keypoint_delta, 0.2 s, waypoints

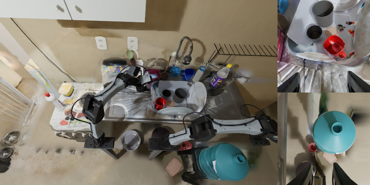R 656 724 166, 49 87 -2, -3 0 -100, 25. L 73 759 541, 69 68 23, 21 11 -97, 55. Camera 1098, 2 84 54, 100 -2 0

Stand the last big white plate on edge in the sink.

R500500500500500505500500496 L482518503494506499485509506
